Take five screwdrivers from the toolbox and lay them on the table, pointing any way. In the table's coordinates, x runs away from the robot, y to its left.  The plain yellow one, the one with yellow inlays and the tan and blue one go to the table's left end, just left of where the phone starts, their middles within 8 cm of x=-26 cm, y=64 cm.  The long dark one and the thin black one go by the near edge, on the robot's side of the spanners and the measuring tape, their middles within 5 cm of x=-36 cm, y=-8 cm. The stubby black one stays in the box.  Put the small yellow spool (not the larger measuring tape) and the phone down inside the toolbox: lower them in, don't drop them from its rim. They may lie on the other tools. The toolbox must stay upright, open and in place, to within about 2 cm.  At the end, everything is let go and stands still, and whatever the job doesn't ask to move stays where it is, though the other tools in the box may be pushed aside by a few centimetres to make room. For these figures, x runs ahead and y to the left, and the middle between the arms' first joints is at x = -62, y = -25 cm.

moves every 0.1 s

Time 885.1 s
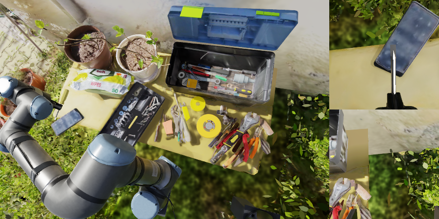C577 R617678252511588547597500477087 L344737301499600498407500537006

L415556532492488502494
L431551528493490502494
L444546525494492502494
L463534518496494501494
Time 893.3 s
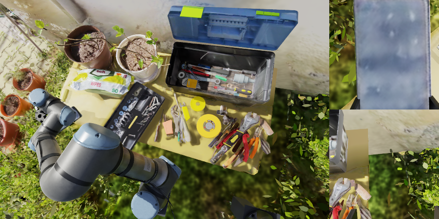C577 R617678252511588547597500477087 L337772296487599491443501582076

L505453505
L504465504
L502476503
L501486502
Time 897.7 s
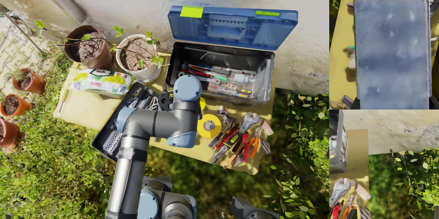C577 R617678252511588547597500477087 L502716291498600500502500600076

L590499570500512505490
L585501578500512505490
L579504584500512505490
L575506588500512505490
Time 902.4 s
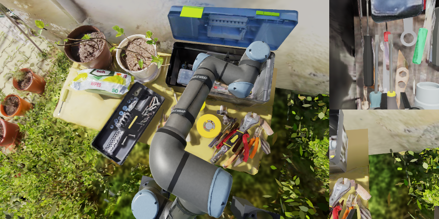C577 R617678252511588547597500477087 L556754330495600497524504597018

L503499500
L502499500
hold
hold
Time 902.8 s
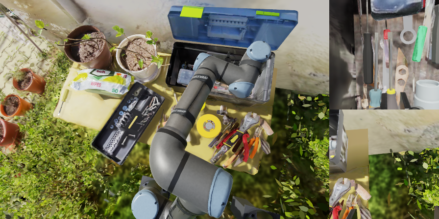C577 R617678252511588547597500477087 L557754330495600497524504597018

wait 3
L499511500
L498523499
L498534499499500501500
L497543498
L497541498
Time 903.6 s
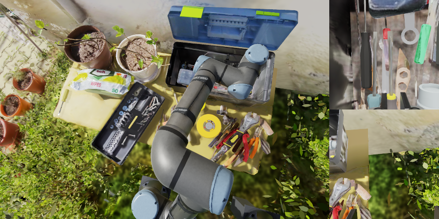C577 R617678252511588547597500477087 L557760330495600497524504597018

L497537498
L498531498
L498527498
L498520499
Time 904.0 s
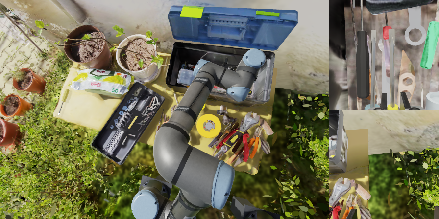C577 R617678252511588547597500477087 L556768329494600496524505597018

L498515499
L498510499
L498506500
L499504500499500500481
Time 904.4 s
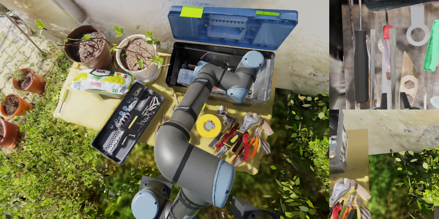C577 R617678252511588547597500477087 L556771329494600496524505597018

L499502500499500500481
L499501500500500500481
hold
L500492501500500500491
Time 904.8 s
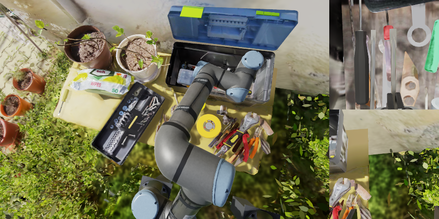C577 R617678252511588547597500477087 L556771329494600496524505597006

L500484501500500500494
L501476501500500500494
L502468502500500500494
L502463502
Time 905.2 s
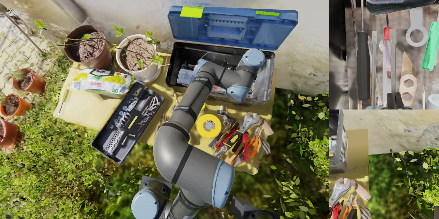C577 R617678252511588547597500477087 L556767329494600495524506597006

L503459502501500500494
L503459502
L503459502502500499494
L503468501
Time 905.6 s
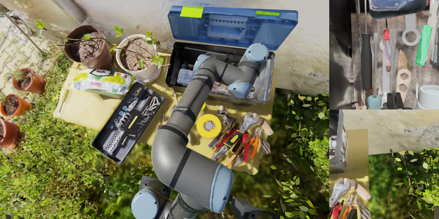C577 R617678252511588547597500477087 L556758330494600496524506597006

L502478500
L502486500
L502491499
L502494500
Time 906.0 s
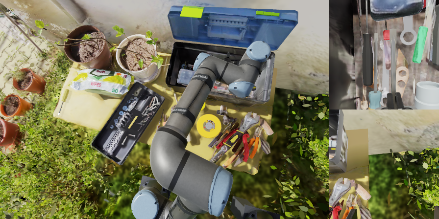C577 R617678252511588547597500477087 L557755330494600496524505597006

L502495500
L501497500
L501498500
hold
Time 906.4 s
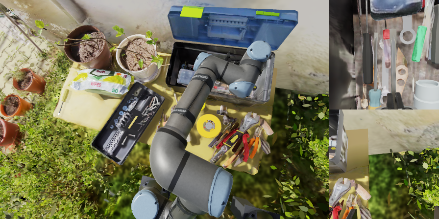C577 R617678252511588547597500477087 L557754330495600497524504597006

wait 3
L500489500
L500478500
L500457500501500499494
L500439501
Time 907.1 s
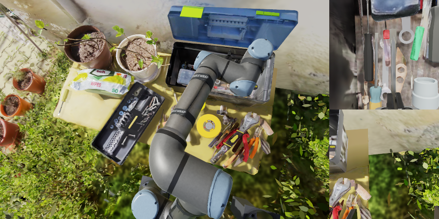C577 R617678252511588547597500477087 L557749330495600497524504597006

L494421496501500498494
L488407491501500497494
L470411475501495497494
L455419461501490498494
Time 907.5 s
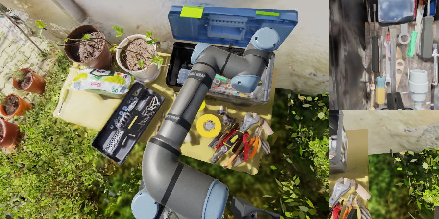C577 R617678252511588547597500477087 L554728328497600498523502597006

L439441446501485498494
L427462435501482499494
L420480428501480499494
L416491425501479499494
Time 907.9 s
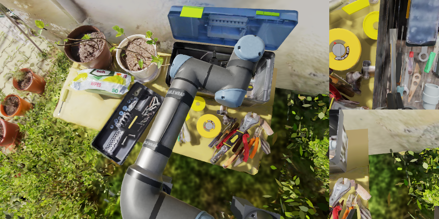C577 R617678252511588547597500477087 L538716314498600499510501600006

L413498425501479499494
L410501427500479499494
L406504433500479499494
L402505438500478499494
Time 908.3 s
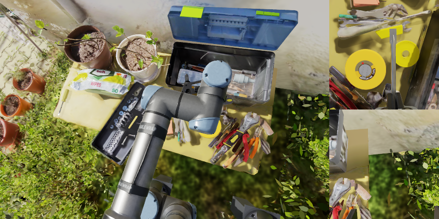C577 R617678252511588547597500477087 L517715296500600500492500600006

L398507448500478499494
L394508455500477500494
L391510466500477500494
L389511474500477500494
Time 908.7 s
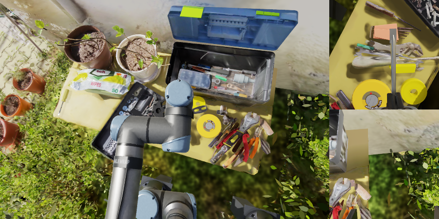C577 R617678252511588547597500477087 L494716287500600500476500597006

L387512485500477500494
L386513493499478500494
L386513500499478500494
L385514504499478500494
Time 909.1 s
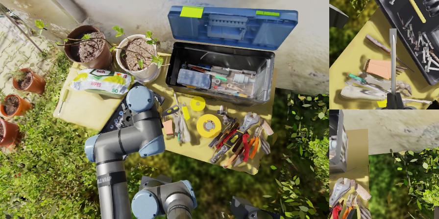C577 R617678252511588547597500477087 L467719284500600500458500591006

L385514507500478500494
L385514509500478500494
L384514510500478500494
L384514510499479500494
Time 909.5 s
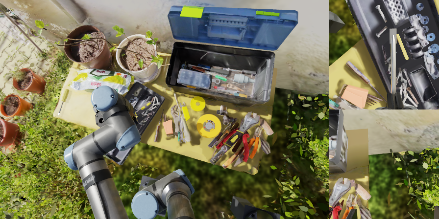C577 R617678252511588547597500477087 L436722287500600500440500580006

L384513511500479500494
L383513511500479500494
L383513511500479500494
L383513511500478500494
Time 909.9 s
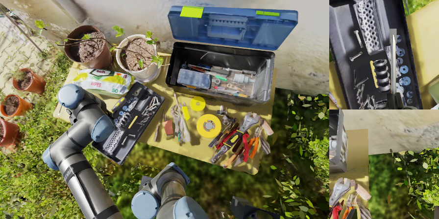C577 R617678252511588547597500477087 L409725290500600500427500568006

L384514512500478500494
L384515512500478499494
L384518512500477499494
L385520513500477499494
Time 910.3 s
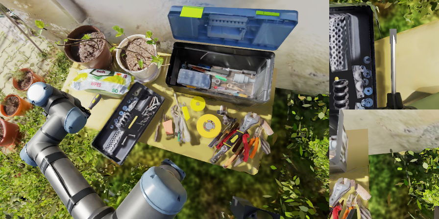C577 R617678252511588547597500477087 L381728293500600500416500554006

L386527514499477500494
L388533515499478500494
L393544517499481500494
L398553519500484500494
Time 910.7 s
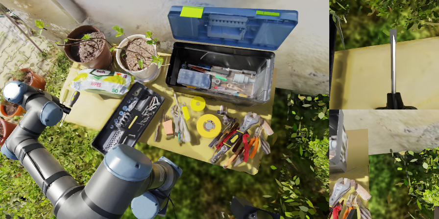C577 R617678252511588547597500477087 L354735297500600500407500538006

L407566522500487500494
L415575524500488500494
L429582527500490500494
L442587529500492499494
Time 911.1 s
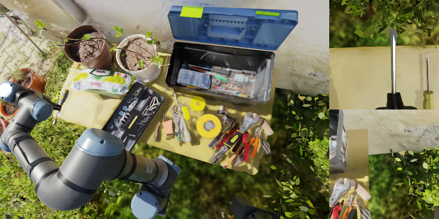C577 R617678252511588547597500477087 L336749302500600500404500529006

L460581528500495499494
L475575527500497499494
L486561521
L494549516
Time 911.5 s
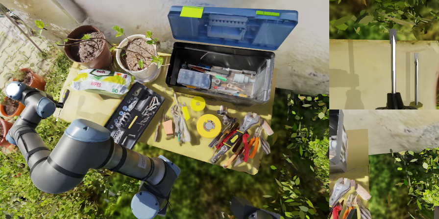C577 R617678252511588547597500477087 L326767309500600500403500525006

L497539509
L499532505
L500524502500500500514
L501519501499500500513
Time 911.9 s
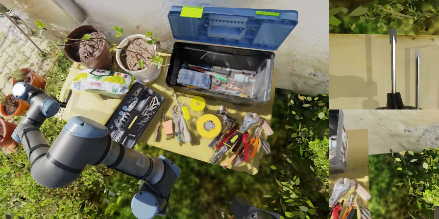C577 R617678252511588547597500477087 L325776312500600500403500525006

L502513500499500500513
L502509499499500500513
L501507499500500499508
L501506499
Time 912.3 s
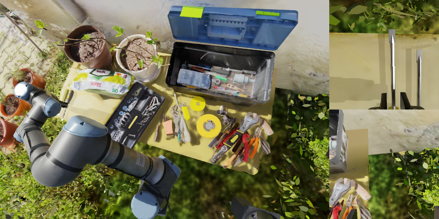C577 R617678252511588547597500477087 L325778312500600500403500525019

L501505499
L501504498
L501503498
L500501498
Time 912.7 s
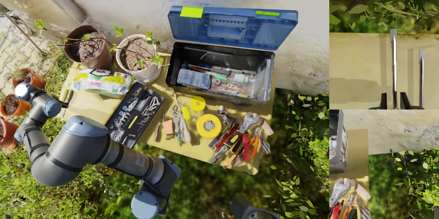C577 R617678252511588547597500477087 L325779312500600500403500525019

L500500499
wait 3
L500488501
L500476501
L506456497500501501515
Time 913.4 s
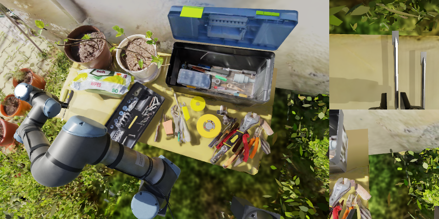C577 R617678252511588547597500477087 L326777311501600500403501525019

L511437494500502501515
L525424484500504501515
L537415477500506501515
L550413471500507501506
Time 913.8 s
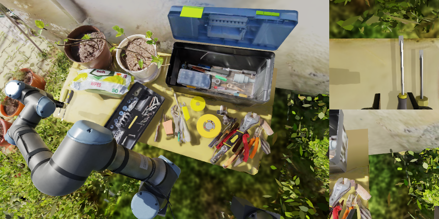C577 R617678252511588547597500477087 L330761308500600500404500527034

L559413467500508500500
L571419467500509500500
L580426468500510500500
L591438471500514500500
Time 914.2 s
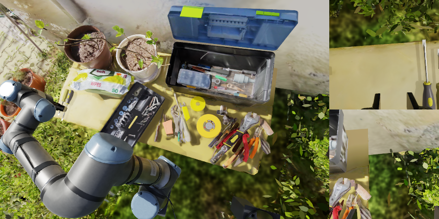C577 R617678252511588547597500477087 L344743301501600500406501533034

L598448474500518500500
L605460478500521500500
L609469480500522500500
L611476483500522501500
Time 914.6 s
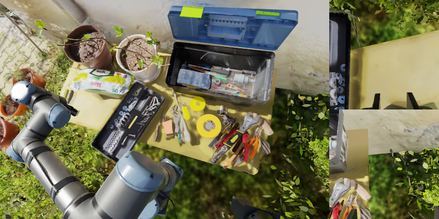C577 R617678252511588547597500477087 L371730295501600500413501549034

L613482484500522501500
L614485485500522501500
L614487485500522500500
L614487485500522500500
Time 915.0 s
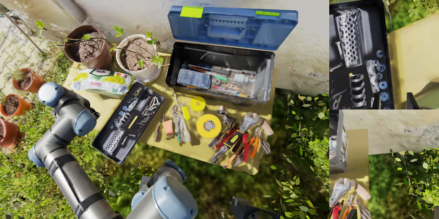C577 R617678252511588547597500477087 L398726291500600500423500564034

L614488485500522500500
L614488485500521500500
L614488485500521500500
L614488485500521500500
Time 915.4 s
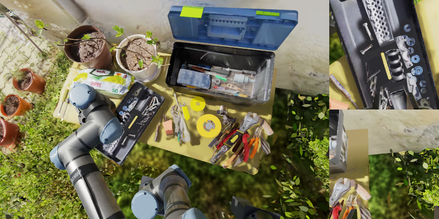C577 R617678252511588547597500477087 L422724288500600499434501575034

L614488485500521500500
L614488485501521500500
L614488485501522500500
L615488487501522500500
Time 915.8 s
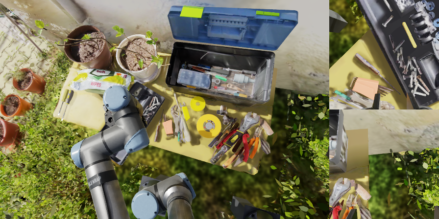C577 R617678252511588547597500477087 L453721285500600500450500587034

L615489489500522500500
L615489496500522500500
L615488502500522500500
L614490512500522500500
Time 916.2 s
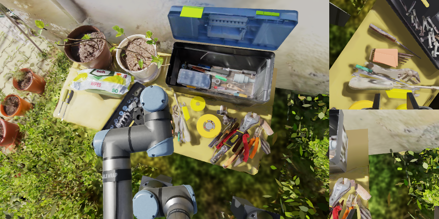C577 R617678252511588547597500477087 L480718284500600499467501594034

L613491519499522500500
L611493530498522500500
L609494537497522500500
L606496547497521500500
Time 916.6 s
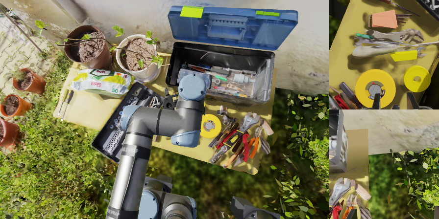C577 R617678252511588547597500477087 L503717289500600498483502599034

L603497554497521500500
L599499560496520500500
L596500565496520500500
L594502568496520500500
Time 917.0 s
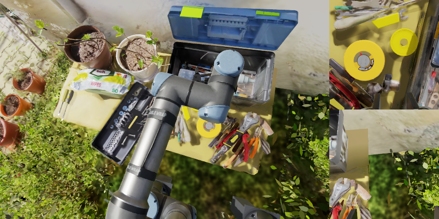C577 R617678252511588547597500477087 L530716304499600495502505600034

L593504570496520500500
L589519566495520500500
L584534563494520500500
L568559548491515501500
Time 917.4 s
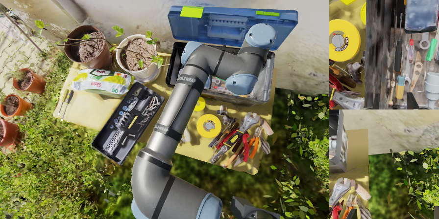C577 R617678252511588547597500477087 L551720321498600491518510598034

L552579535489511502500
L533589519489506503500
L519592508489503503500
L510581501491502503500
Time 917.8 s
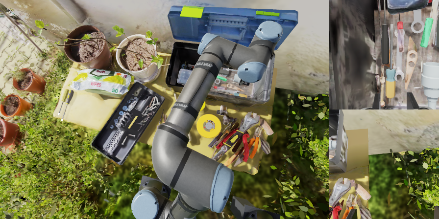C577 R617678252511588547597500477087 L561739327495598482525519595034

L505570498492501502500
L503549497494501501500
L502531497496500501500
L501517498
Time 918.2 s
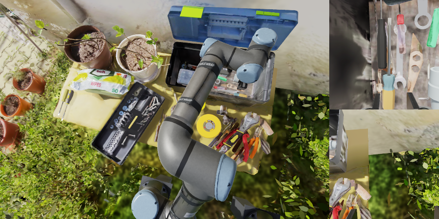C577 R617678252511588547597500477087 L562752327493597477525524594034

L501509499
L501504500
L501502500
hold
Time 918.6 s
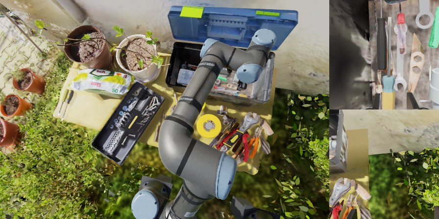C577 R617678252511588547597500477087 L562754326493597476525525594034

hold
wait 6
L498510496498501500500
L498521493496501501500
L497532489494501501500
